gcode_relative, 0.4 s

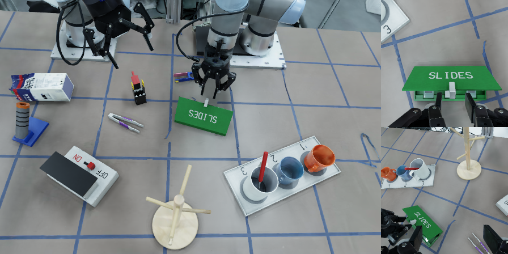R 441 -90 336, 39 43 -82, 44 -87 -25, 88. L 381 120 145, 20 -6 -98, -29 -96 0, 37. Camera 881 -1 772, -51 8 -86, 2 100 8

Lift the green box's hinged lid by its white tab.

T2 G91 G1 X1.4 Y-0.6 Z-9.8 A-0.1 B-0.7 C0.0 S36.4
